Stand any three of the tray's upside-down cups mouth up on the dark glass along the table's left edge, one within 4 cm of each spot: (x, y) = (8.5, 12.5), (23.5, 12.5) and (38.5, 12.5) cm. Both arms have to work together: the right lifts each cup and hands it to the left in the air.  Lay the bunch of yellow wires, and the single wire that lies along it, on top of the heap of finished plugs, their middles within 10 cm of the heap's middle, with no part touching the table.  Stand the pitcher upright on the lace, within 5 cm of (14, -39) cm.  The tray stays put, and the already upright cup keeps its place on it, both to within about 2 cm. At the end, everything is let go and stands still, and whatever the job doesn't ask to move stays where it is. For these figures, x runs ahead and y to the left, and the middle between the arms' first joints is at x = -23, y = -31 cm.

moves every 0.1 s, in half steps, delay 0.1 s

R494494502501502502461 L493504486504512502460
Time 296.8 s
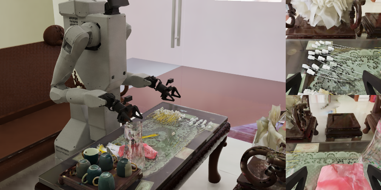C520 R492680635576534445441500419089e366674733 L559686738576538447443499418089e426672826

R484494501502506503461 L486508476509524503460
R479488502505508504474 L480512467513534505468
R475490502506510505494e491494508 L487510470515536504488
R473488504507510507500e489494505 L487510467517536503500
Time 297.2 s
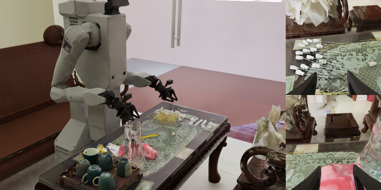C520 R490676636573536442437501422049e366673734 L554688732562544435428501431043e434673833

R475486502506510508500 L486510466517536503500
R477488501507510507500 L485512467515536504500
R477488499506512505500 L489512469515536504500
R479490497506512505500e497498499 L489512469517536503500
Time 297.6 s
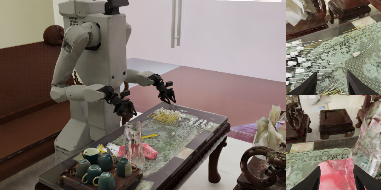C520 R486673636568540439433501426049e366673736 L550689725545551427414503449043e448673840

R478492496506512505500e493500490 L489512469517536503500
R481494494507508507500 L490510468516536501500
R483492492507510507500 L491512470514536500500
R485494489506512505500 L492512471516536499500
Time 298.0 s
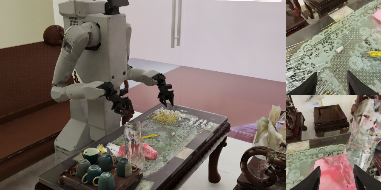C520 R482670635562545436427501431049e367673737 L544692717523559422403504474043e467671845

R489492488505512504500e510508486 L494514473516534499500
R488496486506510505500e504508473 L494514473518534498500
R489496483506508508500 L495514472515534497500
R491496480505510507500 L495514472515534497500
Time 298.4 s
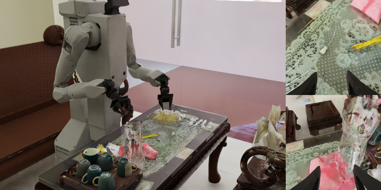C520 R480669633555550433422502437049e370674736 L537695710502567425400504501043e485669846

R493496478506512505500e521512481 L498514472515534494500
R494500480508512504500e518512473 L494512470515534494500
R496500476506510505500 L496512469514534495500
R496502473505510507500 L497512468513534494500
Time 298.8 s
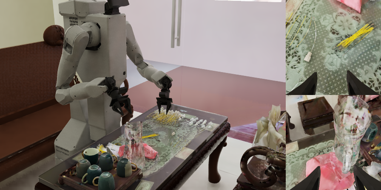C520 R478667629548554431417502444049e375676733 L531700704484574435404503527043e502666841

R496504473506510505500e520512465 L496514469514534493500
R500510486505506504500e495508460 L496514469513534491500
R499508491 L496514469512534492500
R497506495 L495516467512532492500
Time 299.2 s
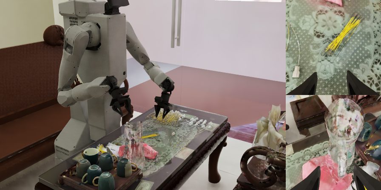C520 R478666625543556429414502449049e378678728 L526704699471580448414502552043e515663832

R496508498e478498474 L492518467512532492500
R497510499e476498473 L485516460512534492500
R499506498 L483516461512534492500
R495504496 L487516460509534492500
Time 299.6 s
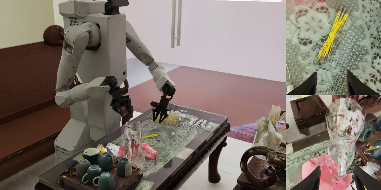C520 R477667625543557429414500449049e376678725 L520711693463587467432499574043e524661819

L487514460509534492500
Re485498481 L486516466509532492500
Re484498480 L487512467507526493500
L491508472507520495500
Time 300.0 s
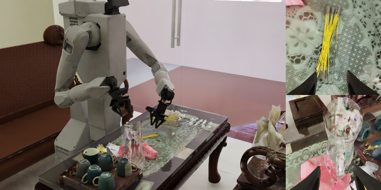C520 R478667626543557430414501448049e375678723 L516715688461590481451498587043e528660807

L500504483505510497500
L503502486503508498500
L499506488503510498500
L498508489505510497500
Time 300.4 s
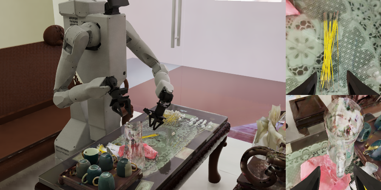C520 R478667625543557430414501449049e373678722 L514716686461591486458496591043e529660801

L497506485505510497500
L495504486503510498500
Re492500488 L497502485502510496500
Re492500488 L503502491502506496500e515488483
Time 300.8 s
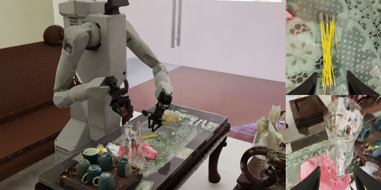C520 R477667625542557430414501449049e373678722 L512718684462592492465494594043e530659796

L504502495e513488491
L509496496
L512496497
L509498499
